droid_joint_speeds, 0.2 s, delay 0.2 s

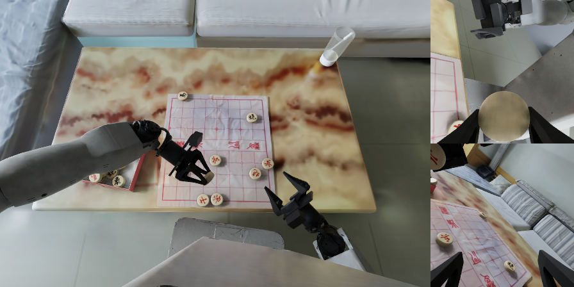R joints 38 -30 13 113 25 36 5, 310 -99 190, 64 76 8, 57 -54 61, 72. L joints 19 62 -60 -106 51 17 66, 293 113 203, -41 -87 -26, -77 18 61, 45. Torso joints -485. Base. Head 8 68. Camera 154 66 822, 37 5 -93, 15 -99 0

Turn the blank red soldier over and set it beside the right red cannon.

[-0.02, -0.20, 0.18, 0.01, 0.35, 0.20, -0.17, 0.25, -0.02, -0.22, 0.00, 0.11, 0.16, -0.02, 0.06, 0.56, 0.000, 0.000, 0.000, 0.00, 0.00, 0.00]
